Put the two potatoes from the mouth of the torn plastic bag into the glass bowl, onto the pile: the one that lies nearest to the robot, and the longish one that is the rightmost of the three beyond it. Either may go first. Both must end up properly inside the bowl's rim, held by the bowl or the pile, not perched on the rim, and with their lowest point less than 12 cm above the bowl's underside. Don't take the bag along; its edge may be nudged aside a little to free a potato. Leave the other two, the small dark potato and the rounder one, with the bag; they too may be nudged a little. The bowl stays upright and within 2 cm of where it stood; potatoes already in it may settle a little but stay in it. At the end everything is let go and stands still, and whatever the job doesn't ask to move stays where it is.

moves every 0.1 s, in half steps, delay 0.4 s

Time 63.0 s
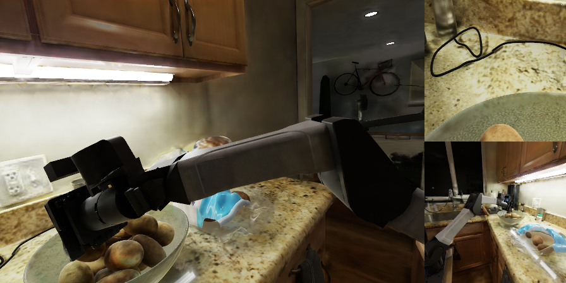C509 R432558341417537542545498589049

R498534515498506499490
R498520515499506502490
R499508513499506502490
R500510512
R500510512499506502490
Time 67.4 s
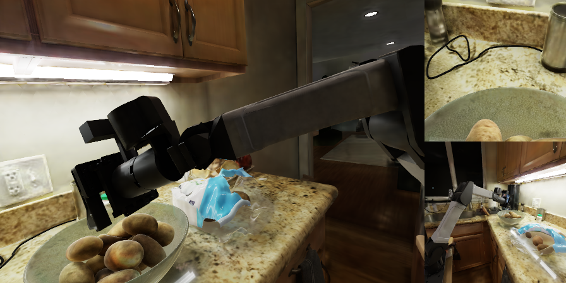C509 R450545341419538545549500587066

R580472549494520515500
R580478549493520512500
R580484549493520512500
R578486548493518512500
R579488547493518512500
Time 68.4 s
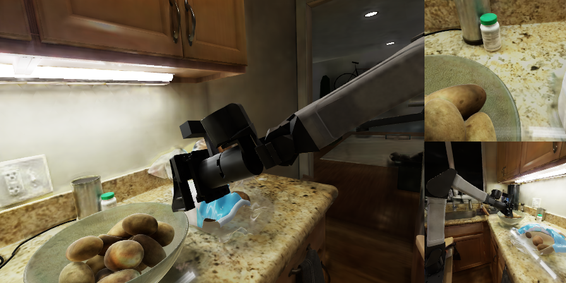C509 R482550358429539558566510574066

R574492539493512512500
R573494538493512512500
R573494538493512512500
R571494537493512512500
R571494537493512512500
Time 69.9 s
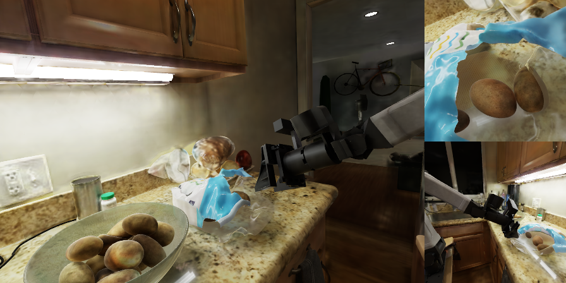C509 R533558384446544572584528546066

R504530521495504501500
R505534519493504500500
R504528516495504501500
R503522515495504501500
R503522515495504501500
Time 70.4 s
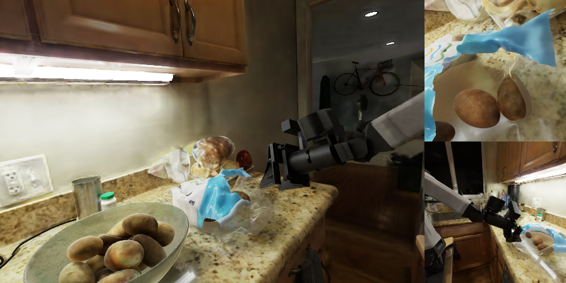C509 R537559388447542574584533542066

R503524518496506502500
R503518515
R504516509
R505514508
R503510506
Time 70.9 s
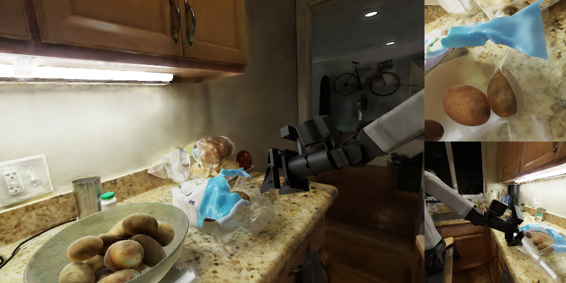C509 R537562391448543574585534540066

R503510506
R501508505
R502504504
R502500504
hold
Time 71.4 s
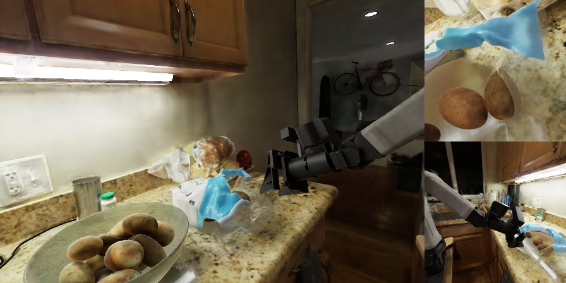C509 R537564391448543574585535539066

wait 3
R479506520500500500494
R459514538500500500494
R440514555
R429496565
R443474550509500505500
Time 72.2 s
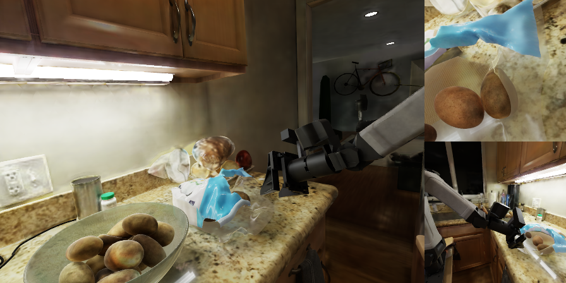C509 R537565392449544574586535538064

R444478544509500505500
R443486545507500504500
R445496551505500503500
R454498547
R468494542507500504500
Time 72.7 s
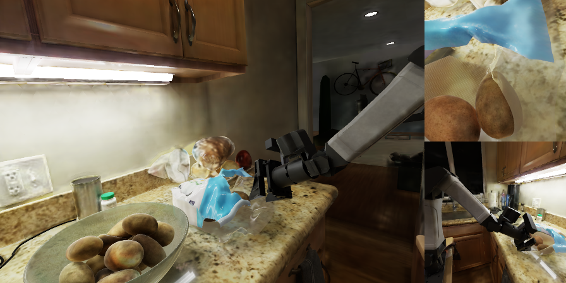C509 R530572401450547573586535537060

R476490541507500504500
R488492537505500503500
R494492538505500503500
R498492538508500502500
R492490537508498502500
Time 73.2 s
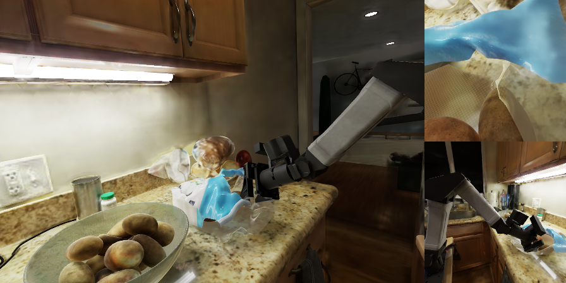C509 R523576408450547573586535537060

R486492536506496501500
R481496535504496500500
R477496535504496500500
R476494532506496501500
R478494526504494500500
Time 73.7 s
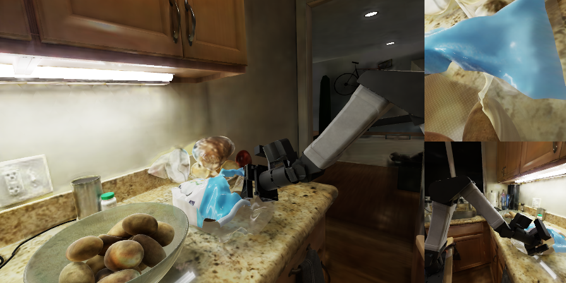C509 R524579413451546574587535535060

R482496519504494500500
R484498519
R483500520
R482502522
R482504522
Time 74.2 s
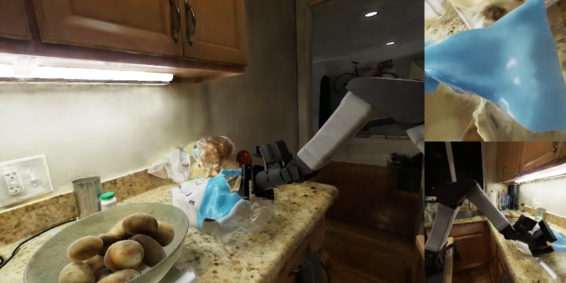C509 R522580418451545575586536536060

R485502517
R488502512
R490500508
R490500508
R494500506
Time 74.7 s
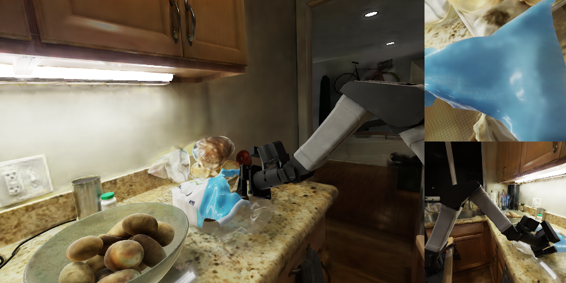C509 R520580421450544575586536536060

R495500504
R496500502
hold
hold
hold
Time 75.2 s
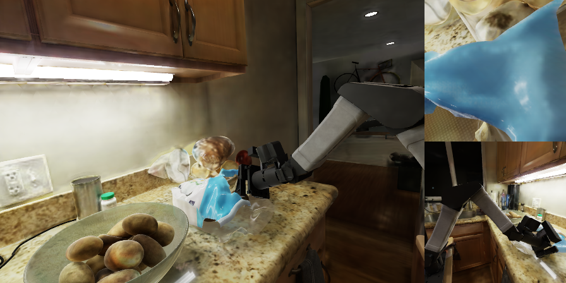C509 R519580422449543575586536537060

hold
hold
R500500500500500500460
R500500500500500500460
R502500501500502500460
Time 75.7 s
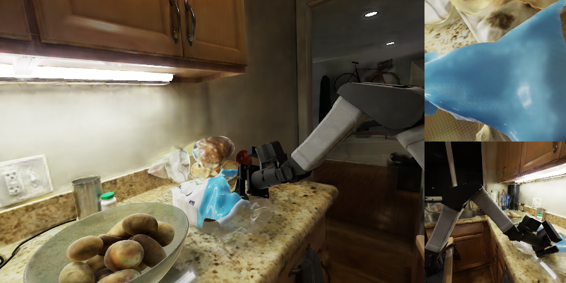C509 R519581422449544574586535538060

R502500501501502498460
R502500501501502498460
hold
R516490481
R528478463
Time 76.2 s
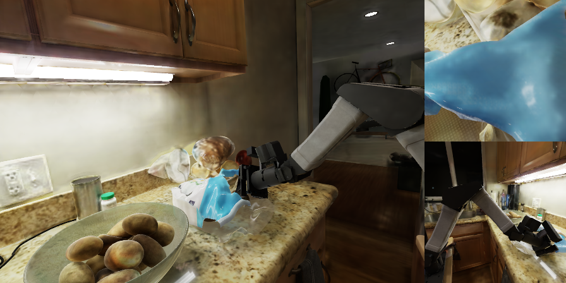C509 R518581422448544574585536539049

R544446440
R554416425501500498490
R541372438505488496490
R523334460511476493490
R506352485516478500490
R488332500523474504490
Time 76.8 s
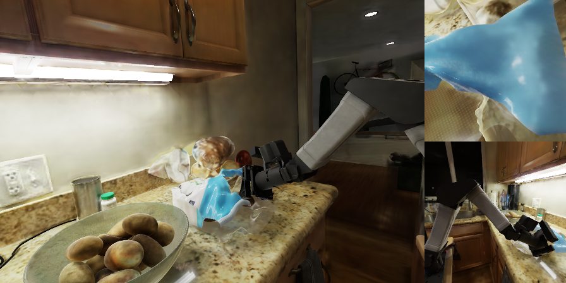C509 R523580416450548572586534537048

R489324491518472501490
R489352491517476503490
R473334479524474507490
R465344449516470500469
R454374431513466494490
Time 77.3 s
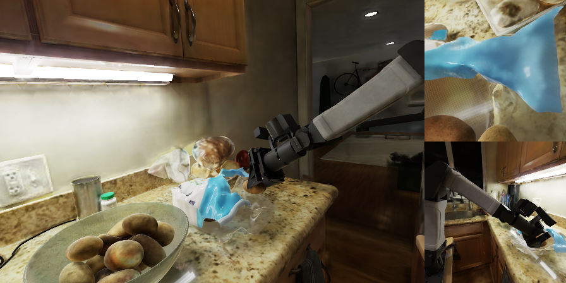C509 R529565408449558564586527544048

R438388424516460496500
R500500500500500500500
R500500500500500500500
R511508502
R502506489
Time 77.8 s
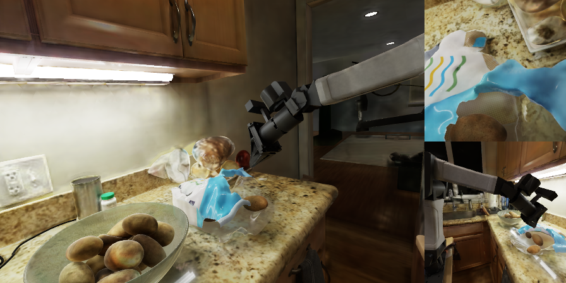C509 R527546404445561557581521555000

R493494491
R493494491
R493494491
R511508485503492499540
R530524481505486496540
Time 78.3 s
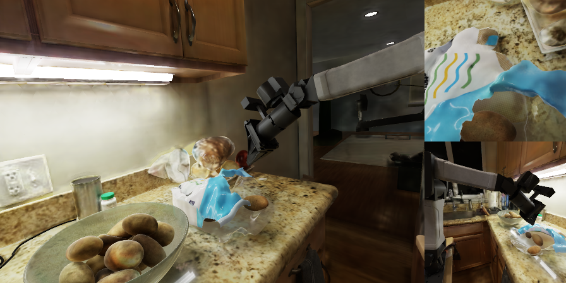C509 R524544402443562555578519560000

R552542475508480491540
R567540470509474489540
R564520477514476492526
R562514478516472493514
R556516475516470493500
R555520474513472494500
R540510479512478495500
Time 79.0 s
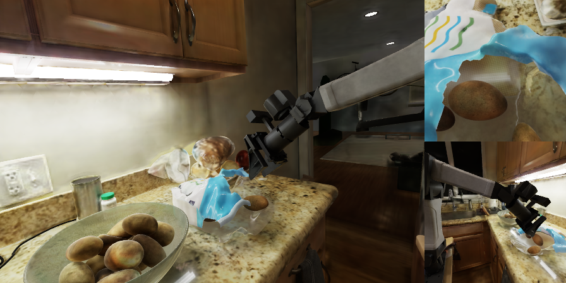C509 R530553398443566550575515565059

R532504482513480498500
R528500484512482500500
R530502485510484499500
R527500486509486501500
R521498487509488501500
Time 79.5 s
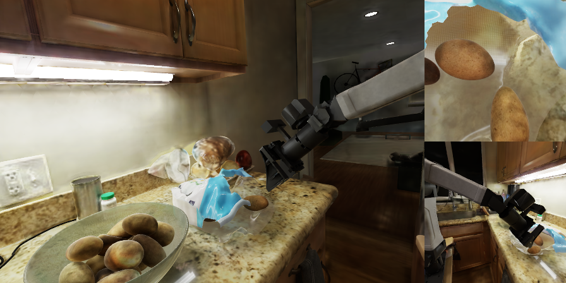C509 R542561395441567545565507575074

R519494488509490501500
R518494490509490501500
R519494488508492502500
R520496489508492502500
R515492490507494504500
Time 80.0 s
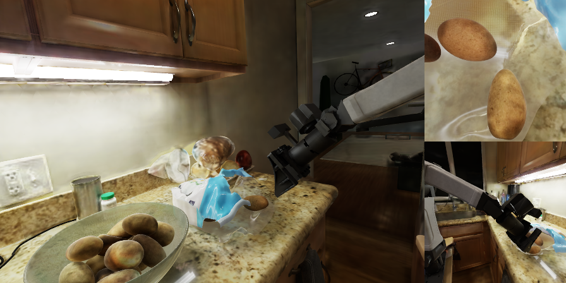C509 R546564394440568542560504580074

R510488492507494504500
R507486492507496504500
R507486492507496504500
R507486492507498504500
R507486492504498505500
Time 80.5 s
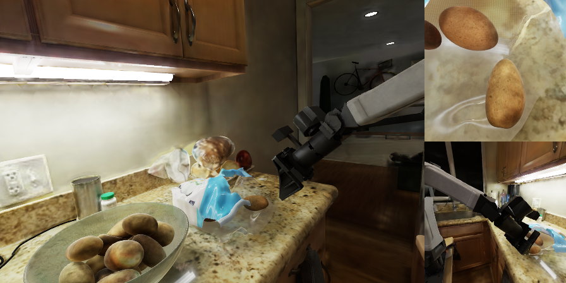C509 R548566393439568541557501582074

R503488495
R501494498
hold
hold
hold
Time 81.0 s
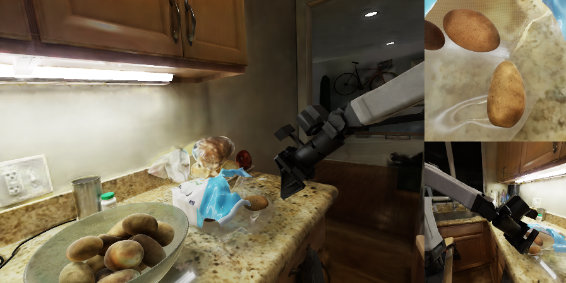C509 R549565392438567541556500583074

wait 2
R480510518502508501500
R460522537503516502500
R464532534498518499500
R459554530491520495500
R453552540493520496500
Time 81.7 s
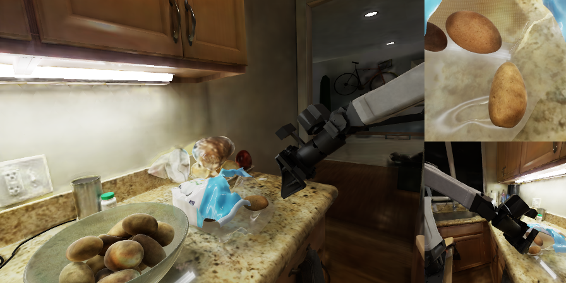C509 R549564392437566541555501583074

R453544544497516498500
R456538544497512498500
R462528540498510499500
R461524539500508500500
R461524535
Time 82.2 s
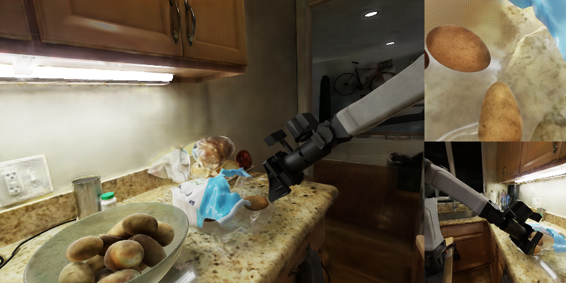C509 R542570399439564547561499579074

R463526532
R470520524
R471516522
R470512524
R469514526
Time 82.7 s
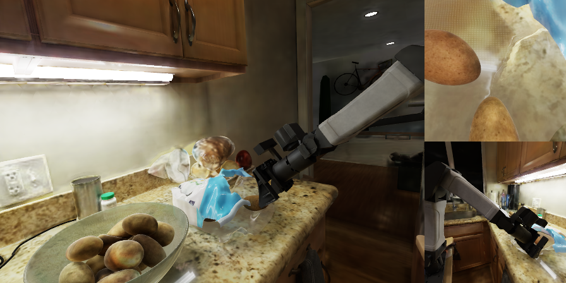C509 R536576404441564549563499578074

R474514520
R475514518
R474514520
R472514520
R474514520
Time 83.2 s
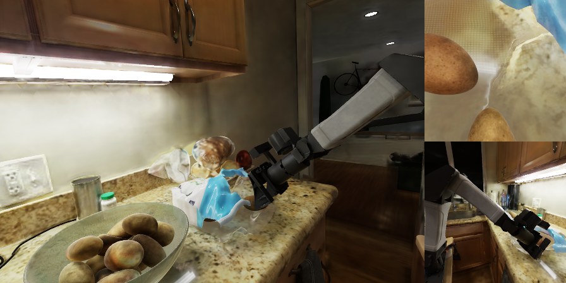C509 R534579406441564549563499577074

R477512515
R480508514
R480506514
R481506512
R481504512
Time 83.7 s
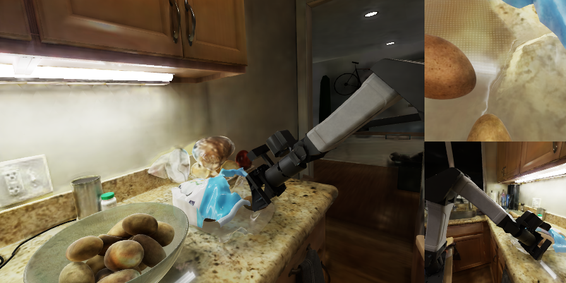C509 R532581408441565549563500577074

R487506506
R492504505
R498502503
hold
hold
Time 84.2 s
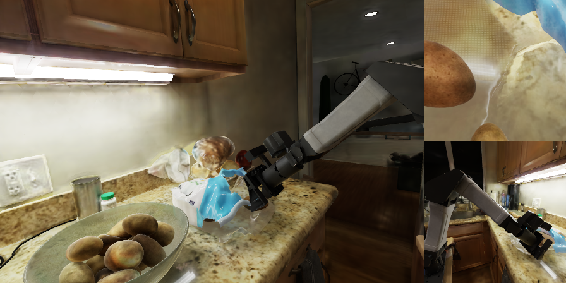C509 R530581409442565549564499577074

hold
hold
R500502500500498500460
R500502500500498500460
R499502497500498500460
R500500500500500500460
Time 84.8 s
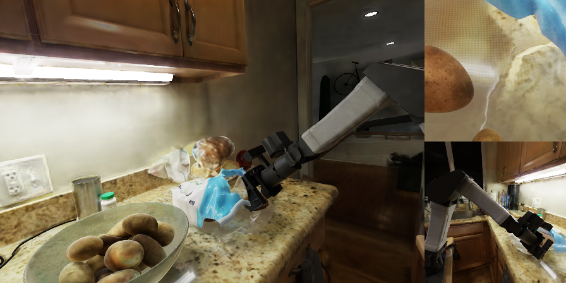C509 R530582410442565550565499576074

R500500500500500500460
R502500501500500500460
hold
hold
hold
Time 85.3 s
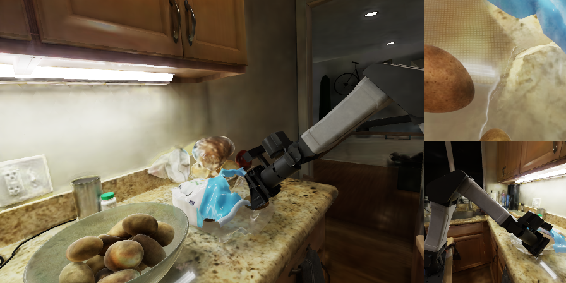C509 R530582410442565550565499576043

hold
R512480491
R522462483
R528422477499496497490
R526382476501490498490
R510342483510488503490
R492354505519490511490
R487344499518488513490
R470368464510484506490
R451376437507482504490
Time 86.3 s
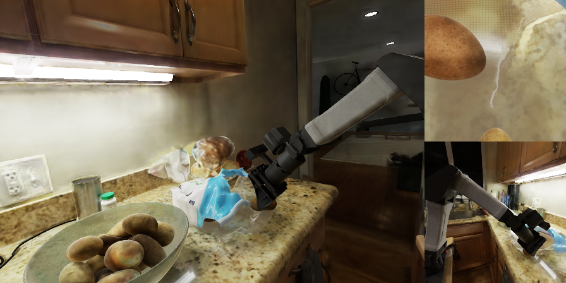C509 R534578403447574542563502577043

R433390428510482506490
R431406427512484507490
R444422434510488506490
R452436439507494504490
R452438439507496504490
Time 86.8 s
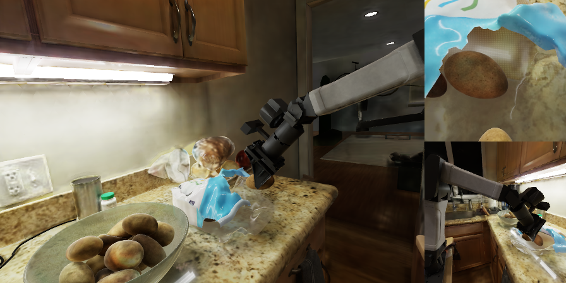C509 R530559398444573538557501582043

R448438439506496506490
R446442438506496506490
R448446439504498505490
R449454440502498504490
R447460441502498504490
